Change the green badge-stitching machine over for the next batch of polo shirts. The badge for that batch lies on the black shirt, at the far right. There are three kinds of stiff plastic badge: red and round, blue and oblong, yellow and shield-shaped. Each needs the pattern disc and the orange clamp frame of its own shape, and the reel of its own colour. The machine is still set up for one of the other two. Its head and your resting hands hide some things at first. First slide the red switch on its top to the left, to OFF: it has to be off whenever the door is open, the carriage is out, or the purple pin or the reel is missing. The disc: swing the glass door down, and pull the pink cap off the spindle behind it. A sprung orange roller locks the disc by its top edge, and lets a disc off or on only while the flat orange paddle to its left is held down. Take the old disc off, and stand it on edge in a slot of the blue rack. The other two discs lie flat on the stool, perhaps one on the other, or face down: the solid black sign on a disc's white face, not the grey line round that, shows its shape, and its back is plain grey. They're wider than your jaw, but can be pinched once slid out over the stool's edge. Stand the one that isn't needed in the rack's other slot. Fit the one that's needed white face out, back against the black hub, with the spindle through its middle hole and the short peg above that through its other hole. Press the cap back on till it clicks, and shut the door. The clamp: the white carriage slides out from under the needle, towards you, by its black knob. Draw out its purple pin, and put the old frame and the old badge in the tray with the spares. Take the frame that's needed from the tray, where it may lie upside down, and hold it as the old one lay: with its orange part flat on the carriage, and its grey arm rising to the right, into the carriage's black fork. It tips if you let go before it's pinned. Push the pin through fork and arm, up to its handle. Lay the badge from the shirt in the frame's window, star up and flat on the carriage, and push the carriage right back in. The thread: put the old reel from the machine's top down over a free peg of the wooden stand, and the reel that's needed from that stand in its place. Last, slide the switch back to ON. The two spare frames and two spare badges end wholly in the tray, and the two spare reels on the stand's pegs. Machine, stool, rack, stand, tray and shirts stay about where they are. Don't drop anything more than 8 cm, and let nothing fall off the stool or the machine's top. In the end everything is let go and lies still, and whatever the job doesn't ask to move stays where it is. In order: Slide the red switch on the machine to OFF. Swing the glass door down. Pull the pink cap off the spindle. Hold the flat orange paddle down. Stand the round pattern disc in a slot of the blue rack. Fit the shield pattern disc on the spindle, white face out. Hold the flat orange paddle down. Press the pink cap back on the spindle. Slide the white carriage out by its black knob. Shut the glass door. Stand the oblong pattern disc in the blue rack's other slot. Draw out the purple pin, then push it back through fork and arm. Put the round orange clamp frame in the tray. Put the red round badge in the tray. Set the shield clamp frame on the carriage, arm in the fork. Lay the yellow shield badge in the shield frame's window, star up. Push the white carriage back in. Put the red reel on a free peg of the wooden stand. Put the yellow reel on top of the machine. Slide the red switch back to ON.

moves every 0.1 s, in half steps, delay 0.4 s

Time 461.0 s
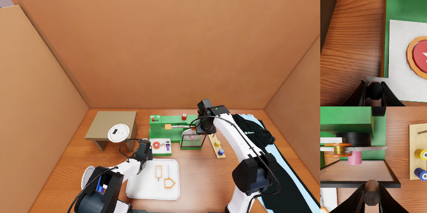C546 R556664354499598522600501501016 L469702345498577564600497506019

R498496521 L501494498503496495490
R498496521 L501494498501496496490
R498496521 L501496498501496496490
R498496521 L501494498503496495490
R498496521 L501494498503496495490
R498496521 L501494498501496496490
R498496521 L501496498501496496490
R498496521504500501534 L501494498503496495518
R498496521504500501534 L501494498503496495518
R499494488500498500518 L503470497504498499512
R500492456 L504460491502504506500
R500488442 L505440496504506507500
R500468435499500498500 L485442490509510518509
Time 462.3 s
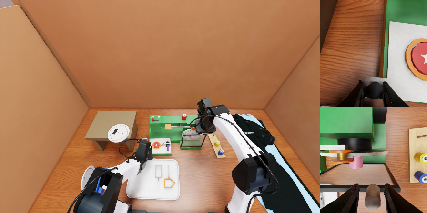C546 R555663357499597525600501501040 L469701345500576565599492509030

R500454435502500499500 L464458475509514531509
R500466450 L448468473513520544513
R498486463 L439478478516526554509
R495502470 L439482485516528560513
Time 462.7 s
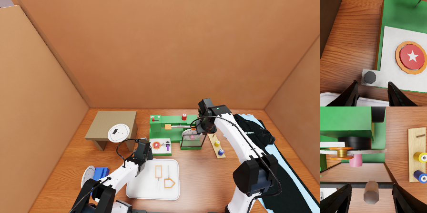C546 R556661355498597525600501501049 L470694342502575566599488511038

R494506473495500497500 L438482487517528564509
R494506473495500497500 L440484488515528566505
R494506473495500497500 L442486486515530566500
R498502478 L444490485513530567500
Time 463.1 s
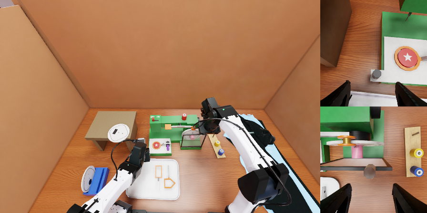C546 R557656351498596528600502501049 L466685339500567574600497503055

R500498487 L448492486511530568500
R502498493 L454496486511530566500
L456498486511532566500
L459500487511532566500
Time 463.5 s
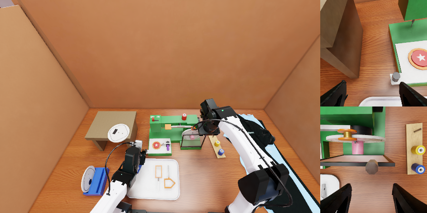C546 R556657349498596527600502502049 L458679337494555583598518495062

L463502488509534566500
L469504488509534566500
L471504488509536566500
L474504489508536564500
